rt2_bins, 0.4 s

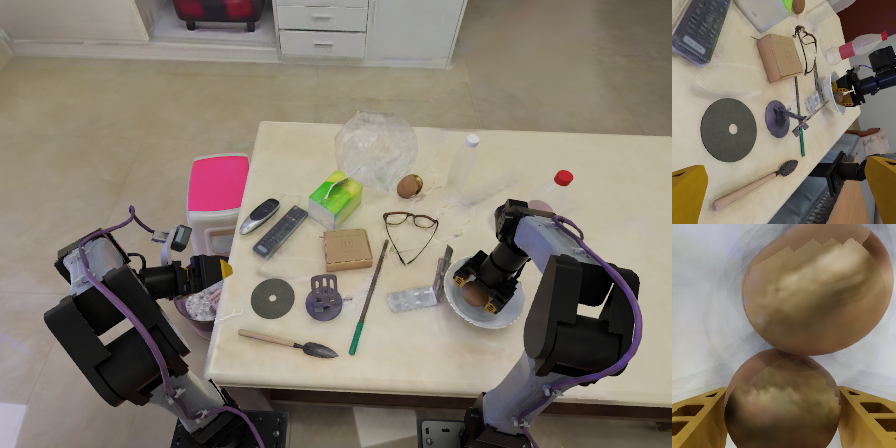R 285 -262 46, -8 13 -99, -70 -71 -4, 59. L 249 273 156, 42 -78 -45, -19 -57 80, 92. Camera -88 39 827, 57 1 -82, 4 -100 1

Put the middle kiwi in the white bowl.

0 128 129 127 127 129 130 105 128 128 128 128 128 128 1
